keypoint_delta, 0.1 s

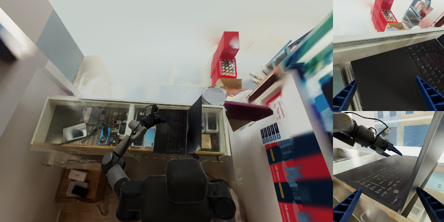R 139 1104 177, -54 4 84, 84 -1 54, 93. L -16 1125 490, 59 53 61, 81 -36 -47, 94. Camera 1156, 1 91 42, 100 -2 0

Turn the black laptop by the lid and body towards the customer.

R513500501498503493485501496 L522495502500499494512497496
